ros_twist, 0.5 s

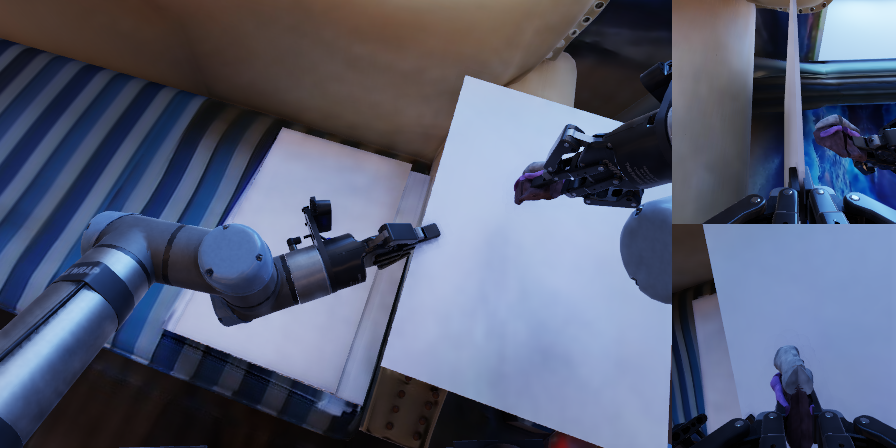R 398 -292 386, 21 37 -91, -45 -79 -42, 20. L 372 -152 294, 31 -95 0, -2 0 100, 6. Camera 122 -2 875, 42 -2 -91, -2 -100 1

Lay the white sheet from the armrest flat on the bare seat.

right_twist: {linear: {x: 0.000, y: 0.000, z: 0.000}, angular: {x: 0.00, y: 0.00, z: 0.00}}
right_gripper: {position: 0.000}
left_twist: {linear: {x: 0.095, y: 0.198, z: -0.013}, angular: {x: 0.00, y: 0.00, z: 0.00}}
left_gripper: {position: 0.000}
